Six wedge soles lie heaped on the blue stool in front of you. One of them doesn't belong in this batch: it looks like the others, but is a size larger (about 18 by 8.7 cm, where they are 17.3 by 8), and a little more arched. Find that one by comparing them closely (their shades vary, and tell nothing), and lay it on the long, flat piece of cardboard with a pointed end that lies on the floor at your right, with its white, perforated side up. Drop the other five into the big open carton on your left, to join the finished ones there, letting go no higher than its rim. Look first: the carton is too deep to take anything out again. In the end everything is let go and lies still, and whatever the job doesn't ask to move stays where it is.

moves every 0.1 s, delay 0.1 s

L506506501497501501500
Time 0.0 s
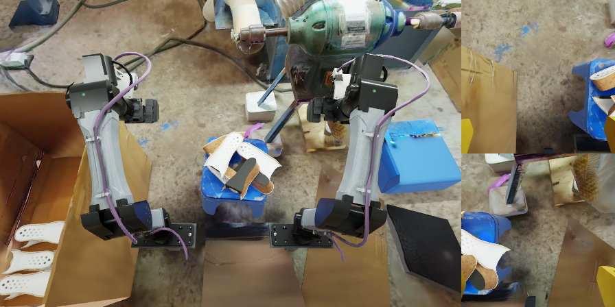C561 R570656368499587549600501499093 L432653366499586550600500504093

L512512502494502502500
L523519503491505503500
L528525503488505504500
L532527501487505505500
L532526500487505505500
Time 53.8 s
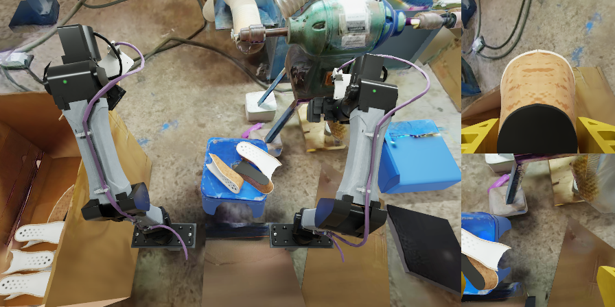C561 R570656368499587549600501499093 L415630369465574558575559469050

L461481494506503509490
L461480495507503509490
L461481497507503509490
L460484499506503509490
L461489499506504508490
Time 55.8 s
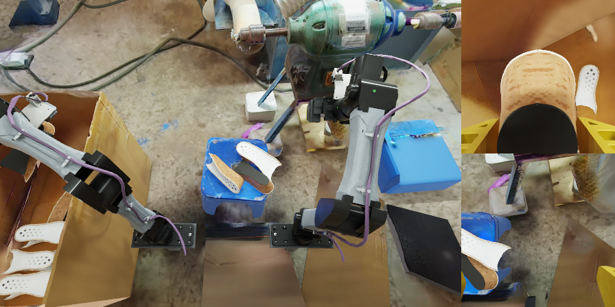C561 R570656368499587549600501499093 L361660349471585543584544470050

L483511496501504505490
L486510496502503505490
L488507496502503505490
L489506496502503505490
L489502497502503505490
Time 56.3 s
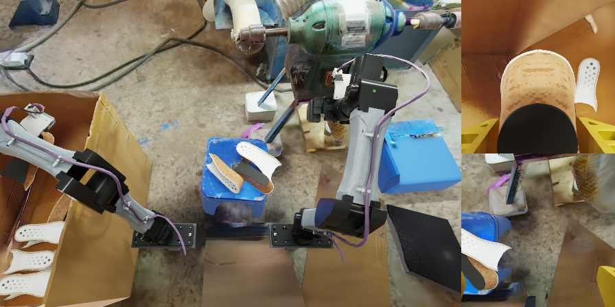C561 R570656368499587549600501499093 L357668347473587541586541469050

L490502498502503505490
L492500499502503505490
L494500499502503505490
L494499499502503505490
L495497497500502505490
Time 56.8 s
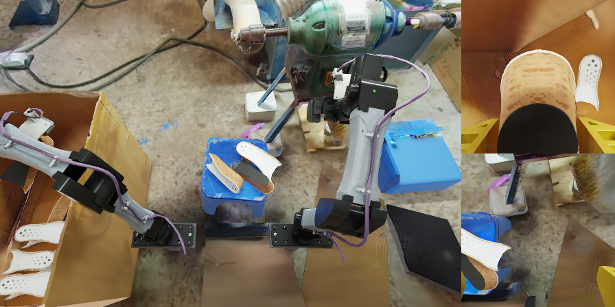C561 R570656368499587549600501499093 L355672345474587541586541468050

L497495494499500504490
L498494493499499504490
L498494493499499504490
L498494494499500504490
L499494494499500504490
L499494494499500504490
L499494494499500504490
L499494494499500504490
L499494494499500504490
L499494494499500504490
L499494494499500504490
L499494495499500504490
L500494497500500504490
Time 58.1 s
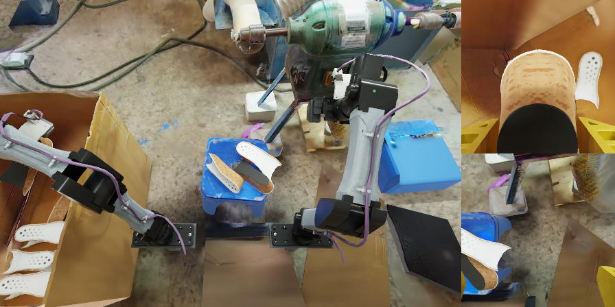C561 R570656368499587549600501499093 L354672344473588540586540468050

L500493498500501504490
L500492499501501504490
L500490500501501504490
L500490500501501504490
L500490500501500504534
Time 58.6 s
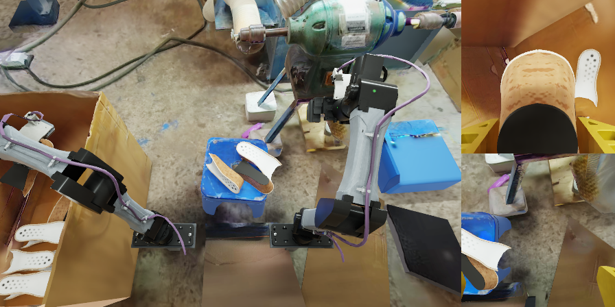C561 R570656368499587549600501499093 L354673344474588539586540468050

L500490500501500504534
L500490500502501504528
L500490500502501504500
L501490500501501504500
L501490500501501503500
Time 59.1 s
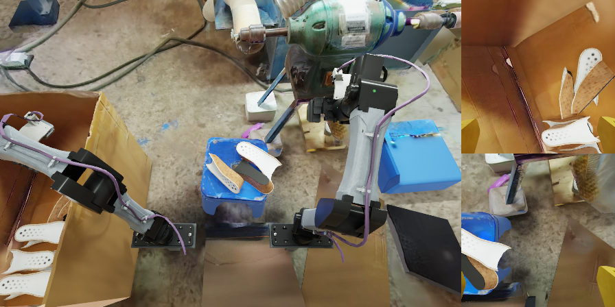C561 R570656368499587549600501499093 L354673344473588538586540468083

L505484502502502504500
L509478504502503504500
L516462509503507507500
L523446513504510509500
L534432516506514512500
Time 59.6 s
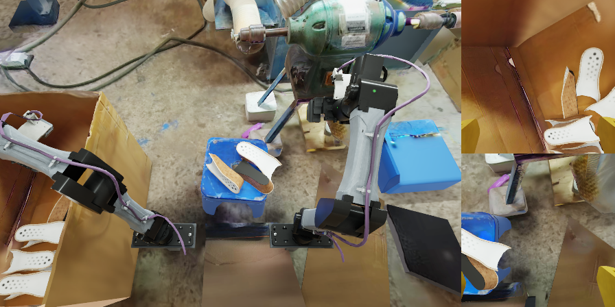C561 R570656368499587549600501499093 L354670344471587539584543467083

L545426519506516513500
L553431518505518513500
L557438517504518512500
L556451514502517510500
L554459511501515509500
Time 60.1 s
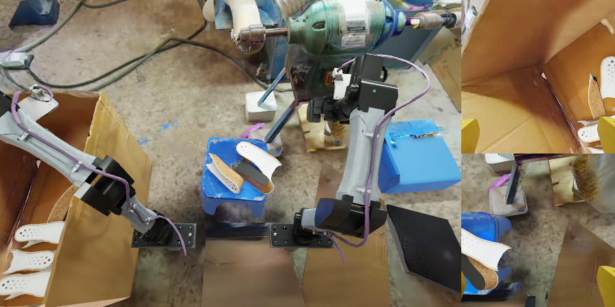C561 R570656368499587549600501499093 L366644352463578550567560456083

L551468508500514508500
L549473505499513508500
L549479503498512507500
L549483503498513507500
L549491503497513506500
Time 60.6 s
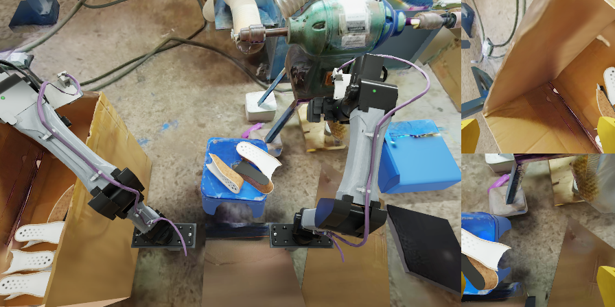C561 R570656368499587549600501499093 L384634357466575557552565445083

L549497502496513505500
L548505502495513503500
L546510502494513503500
L543513502493513503500
L542514502493513503500
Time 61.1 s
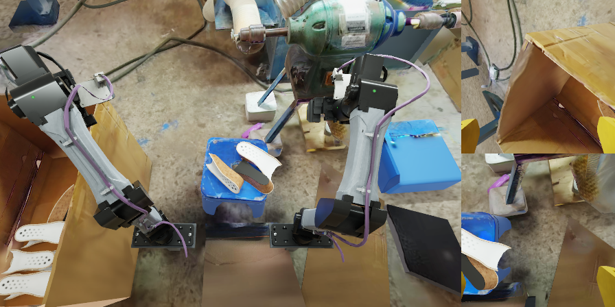C561 R570656368499587549600501499093 L403634361474576560536565433083

L541515501493513503500
L540517500492512502500
L539519499492512502500
L537521499492512502500
L536523497492511501500
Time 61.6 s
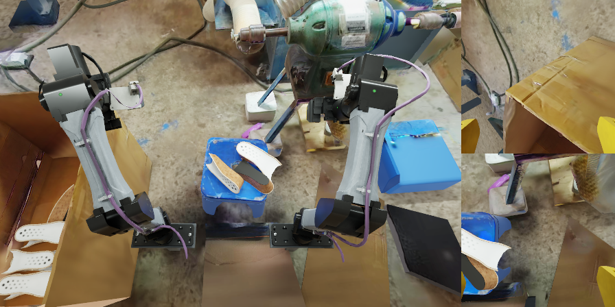C561 R570656368499587549600501499093 L420641365485581556519558421083

L536523497492510501500
L535522497492510500495
L535522497492509500495
L533523497491509500500
L533525497490509501500
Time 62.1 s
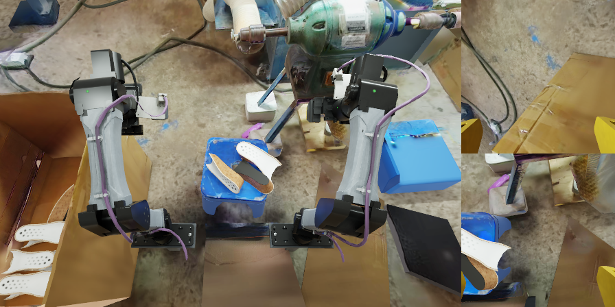C561 R570656368499587549600501499093 L435651365495588547502548412078

L533527497490510501500
L533530497488510501500
L533531497487510501500
L533531497487510502500
L534530495488510502500
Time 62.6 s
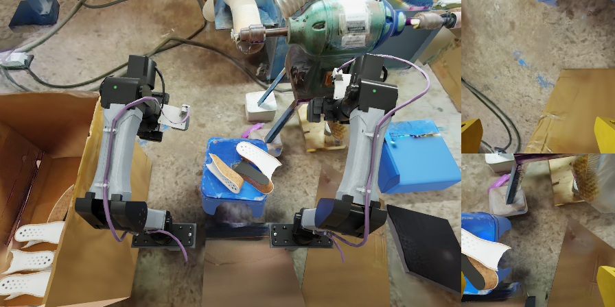C561 R570656368499587549600501499093 L450661365502593536485536408078

L534529493488510502500
L534528492488510501500
L535528492488510501500
L535528491488510501500
L537527491489510500500
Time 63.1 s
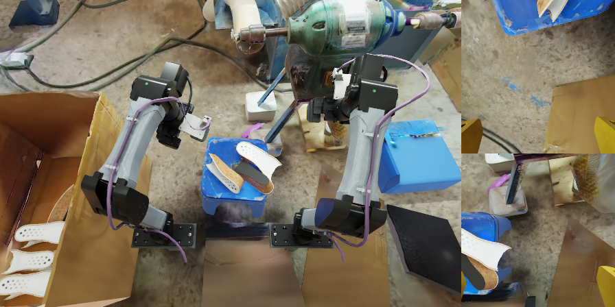C561 R570656368499587549600501499093 L463672363504598521468521408078

L538527489488510499500
L539527488488510499500
L539529486487510499500
L538530484487510499500
L536531482486509499500
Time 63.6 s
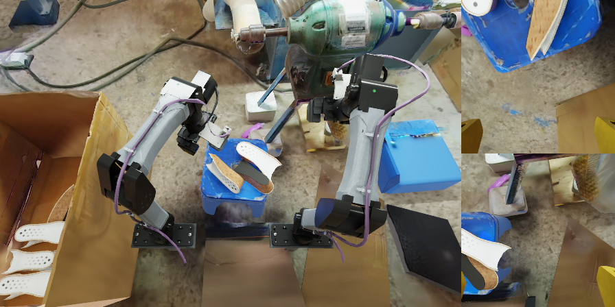C561 R570656368499587549600501499093 L478681361506599509453510412078

L535531481486509500500
L533532481487508500500
L531532481488508501500
L526531482489506501500
L522529484490505501500
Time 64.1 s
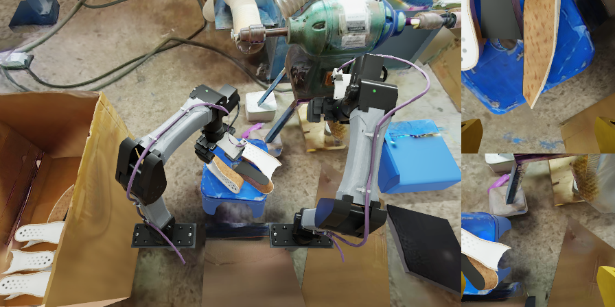C561 R570656368499587549600501499093 L490693357505600495441499419078

L517527485492503500500
L513525486493502500500
L510522487494501500500
L508521488494501501500
L506516489495500501500
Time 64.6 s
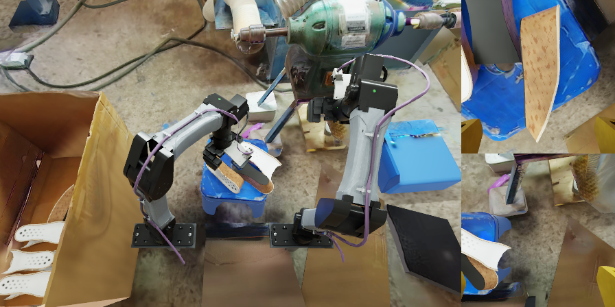C561 R570656368499587549600501499093 L495701355504599491437496422078

L504515489495499501500
L502514489495499501500
L502512489495499501500
L501512489495499501500
L501512490496499501500
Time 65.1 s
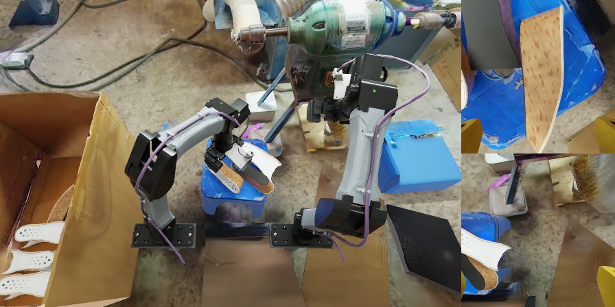C561 R570656368499587549600501499093 L496705354505599491437496423078

L499510491497500502500
L497506493498501503500
L498503493498501503500
L497503493498501503500
L497503493498500503500
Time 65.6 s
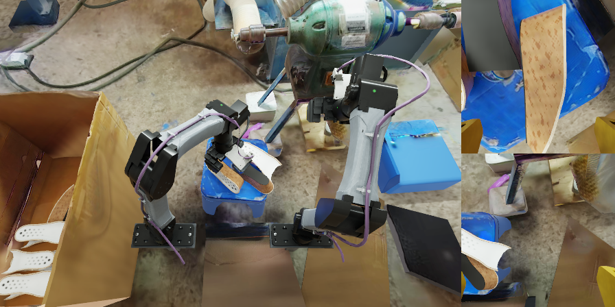C561 R570656368499587549600501499093 L496706355505599491437496423078

L497503492497500503500
L497503492497500503500
L497503492497501503500
L497503492497501503500
L497503492497500503500
L497503492497500503500
L497503492497500503500
L497503492497500503500
L497503492497501503500
L497503492497501503500
L497515490497500505500
L498526489497499506500
L497534487497500507500
L498537488497499506500
L499532491498499504500
L500528493499499503500
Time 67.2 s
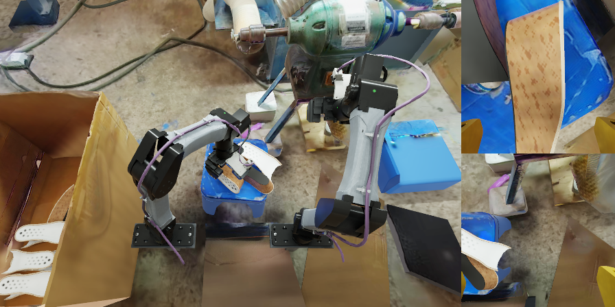C561 R570656368499587549600501499093 L495715352501599489437493423078

L501523494
L501521493498499503500
L499516493498499503500
L498514492498499503500
L498514491497500503500
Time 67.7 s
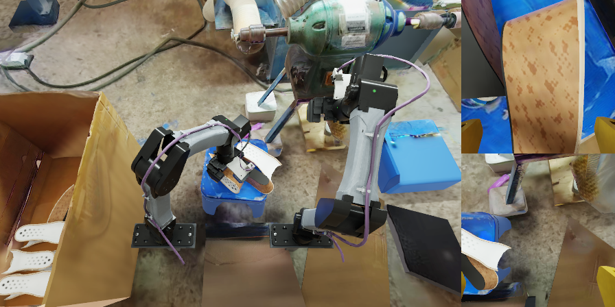C561 R570656368499587549600501499093 L496722352502600491437494423078

L497512491497500503500
L497512491497500504500
L497513490497500504500
L498509490496500503460
L499504491496500502460
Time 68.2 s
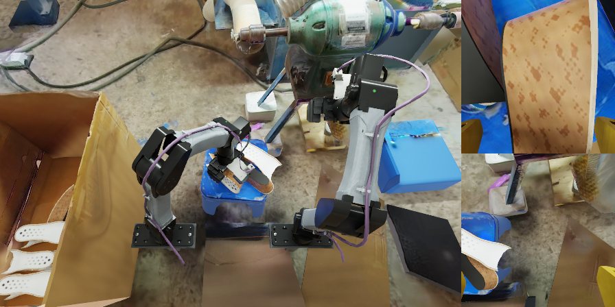C561 R570656368499587549600501499093 L496724353502600492437495423068

L499503491496500502460
L499503491496500502460
L499503491496500502460
L499503491496500502460
L499503491496500502490
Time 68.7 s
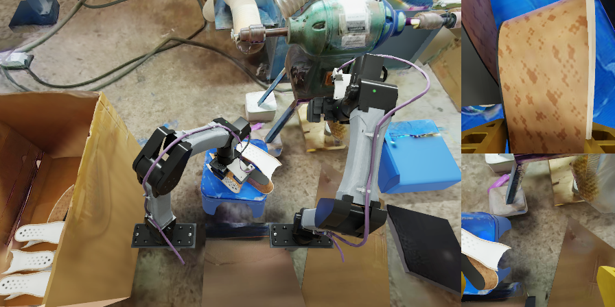C561 R570656368499587549600501499093 L496724353502600491437495423041

L499503491496500502490
L499502491496500502490
L498502491497500502490
L498502492497500501490
L498502492497500501490
L497502493497500501490
L497502493497500501490
L497502493497500501490
L497502493497500501490
L497502493497500501490
L497502493497500501490
L497502493497500501490
L497502493497500501490
L497502493497500501490
L498497496
L499491498499500500490
L501480500500500499490
L503469502501500498490
L502452506503500498490
